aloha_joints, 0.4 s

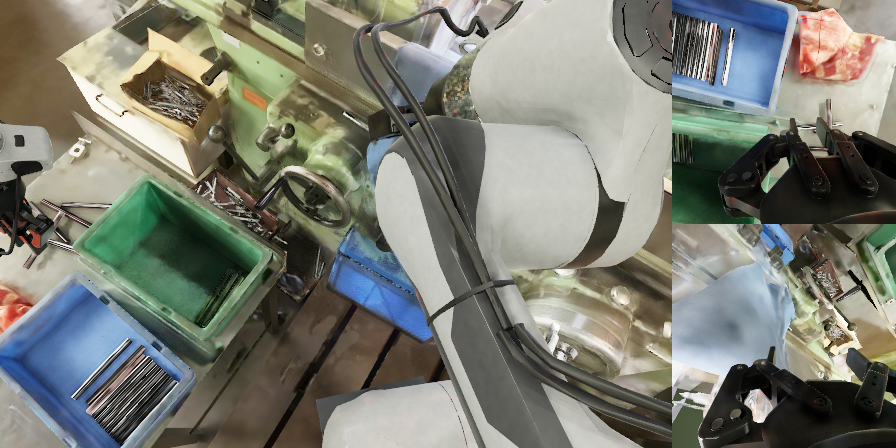R joints -4 -62 -8 -161 -2 127 -10, 350 -360 401, 48 2 -88, -1 100 2, 88. L joints -19 -5 3 -144 2 127 16, 389 200 156, -18 9 -98, 57 82 -3, 30. Camera 45 -143 848, 39 -18 -90, -21 -97 11
[-0.338, -0.082, 0.059, -2.507, 0.029, 2.223, 0.285, 0.34, -0.067, -1.090, -0.133, -2.807, -0.044, 2.220, -0.168, 1.00]

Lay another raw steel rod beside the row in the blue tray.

[-0.299, 0.076, 0.094, -2.324, 0.039, 2.185, 0.315, 0.34, -0.067, -1.090, -0.133, -2.807, -0.044, 2.220, -0.168, 1.00]
